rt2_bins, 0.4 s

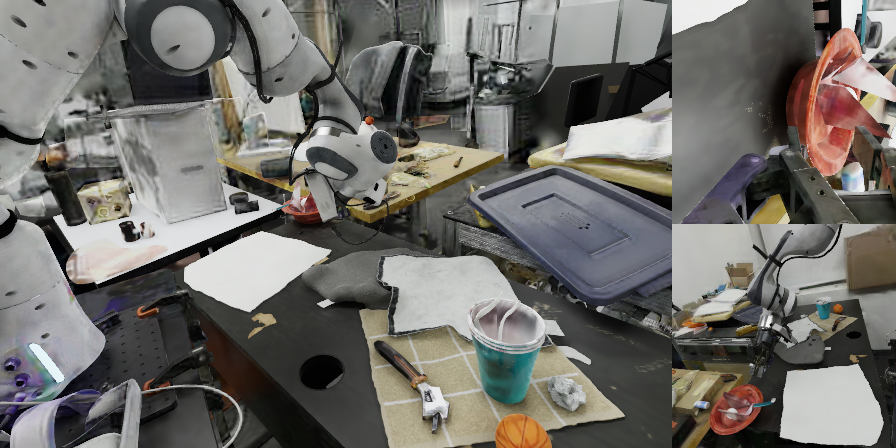R 620 242 86, -4 80 -59, 0 60 80, 44. Camera 205 -639 480, 41 81 -43, 87 -49 -9

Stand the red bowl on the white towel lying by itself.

0 128 128 128 127 128 128 127
